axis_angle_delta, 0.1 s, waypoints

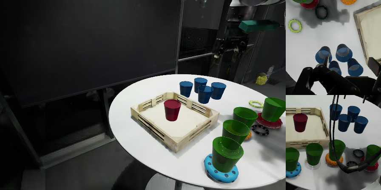R 647 -70 246, 5 1 -100, 26 97 2, 87. Camera 286 563 448, 76 -42 -49, -51 -86 -4

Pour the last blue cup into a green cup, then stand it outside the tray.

position: -3.3 4.3 2.0; rotation: 0.45 0.89 -0.05 3.7; gripper: 8.8
